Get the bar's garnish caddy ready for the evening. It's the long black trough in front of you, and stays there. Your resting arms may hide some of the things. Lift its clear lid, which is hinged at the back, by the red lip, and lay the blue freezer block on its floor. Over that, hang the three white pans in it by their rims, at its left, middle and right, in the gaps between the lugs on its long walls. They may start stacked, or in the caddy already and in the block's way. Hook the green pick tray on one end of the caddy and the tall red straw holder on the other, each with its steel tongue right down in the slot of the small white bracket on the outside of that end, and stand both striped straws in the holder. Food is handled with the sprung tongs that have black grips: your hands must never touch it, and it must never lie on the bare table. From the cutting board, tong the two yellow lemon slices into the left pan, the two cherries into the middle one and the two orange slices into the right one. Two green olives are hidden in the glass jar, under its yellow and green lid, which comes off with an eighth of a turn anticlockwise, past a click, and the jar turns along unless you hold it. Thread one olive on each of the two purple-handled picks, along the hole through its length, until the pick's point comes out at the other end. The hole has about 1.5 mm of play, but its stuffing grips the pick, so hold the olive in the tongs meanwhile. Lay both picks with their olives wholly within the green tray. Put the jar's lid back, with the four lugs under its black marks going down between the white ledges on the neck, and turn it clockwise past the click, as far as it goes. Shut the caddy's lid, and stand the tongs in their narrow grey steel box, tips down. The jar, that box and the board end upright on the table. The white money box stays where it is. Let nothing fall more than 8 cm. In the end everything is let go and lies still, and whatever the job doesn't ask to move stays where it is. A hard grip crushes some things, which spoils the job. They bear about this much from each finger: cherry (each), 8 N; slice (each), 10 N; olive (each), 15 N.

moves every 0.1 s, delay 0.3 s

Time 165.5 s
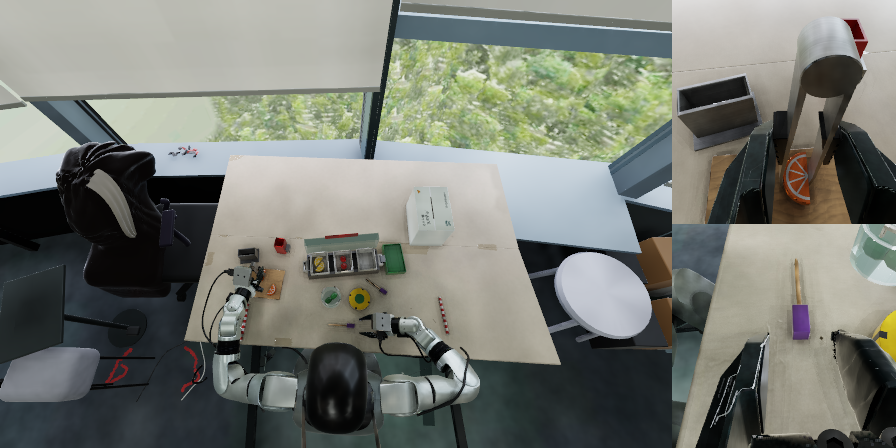C564 R516754278412547503504501600036e577711241 L430742326519543588598495481029e425723241

L501472500
L501473500
L501482501
L510484502501502500500
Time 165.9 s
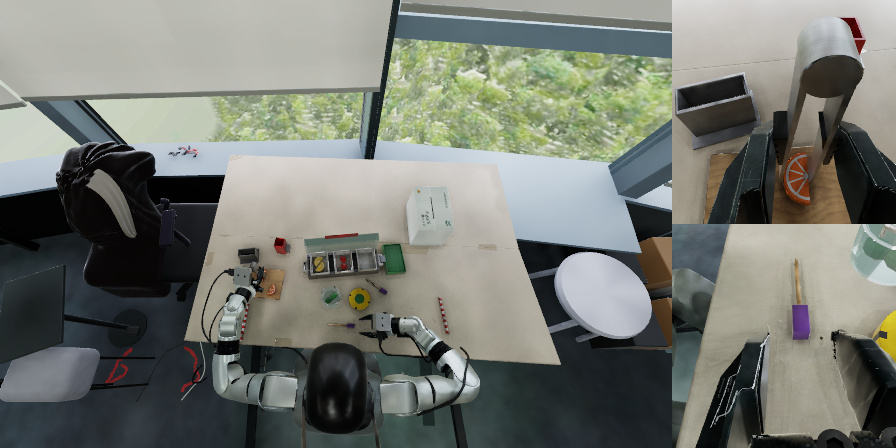C564 R516754278412547503504501600036e577711241 L431741325519545587598495481029e425723241

L518477504501503501500
L530477506501505502500
L537485506500506502500
L540492506499507502500
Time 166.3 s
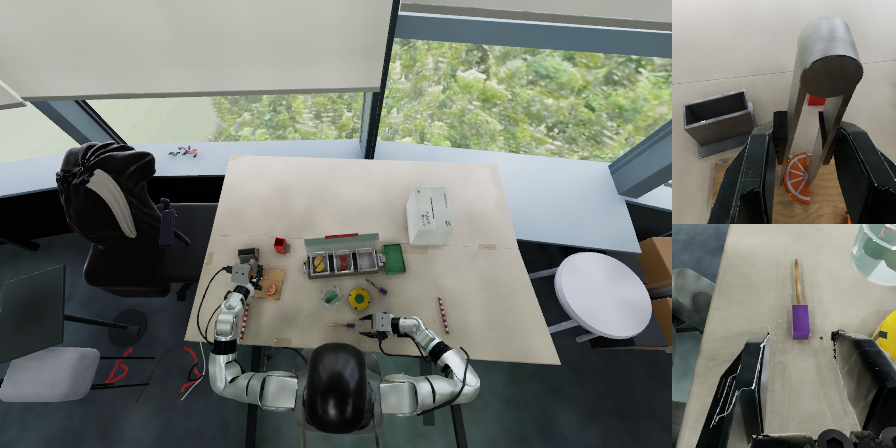C564 R516754278412547503504501600036e577711241 L433735326520545587598495480029e424720243

L541496505498507502500
L542496505498507502500
L542496505499507502500
L542497504499508501500
